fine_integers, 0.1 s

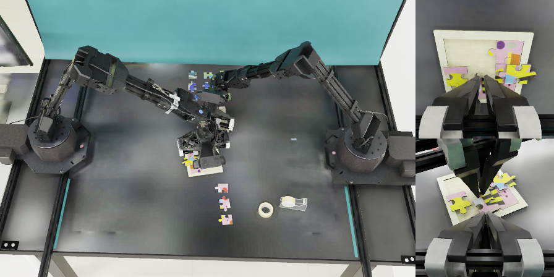R 41 10 15, -89 21 -41, 22 97 1, 0. L -9 10 16, 1 0 -100, -23 97 0, 4. Camera -773 -23 1254, 56 1 -83, 3 -100 0
4083,1008,1492,-2205,-19802,-1537,0,-938,1021,1646,-3675,31117,60,357

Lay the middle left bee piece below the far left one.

4412,722,614,-2401,-19987,-1368,0,-930,735,2635,-3683,31144,-445,0
